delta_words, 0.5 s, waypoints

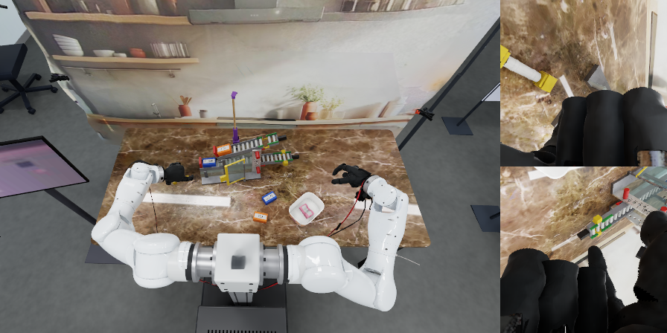R 367 996 549, -93 34 15, -31 -47 -83, 51, tips -6 -108 213, 5 -178 200, -24 -127 100, -12 -128 91, 9 -120 81. L -363 1196 700, -15 87 47, 95 -1 32, 94, tips -72 84 200, -54 207 201, -28 125 101, -16 123 93, 2 118 87. Camera 1264, 0 85 53, 100 0 0

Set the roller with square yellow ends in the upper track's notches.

R close 1t500500500i500501500 L left 4 down 41 away 16 tipaway 0 open 2t499499499i500500500l500500500
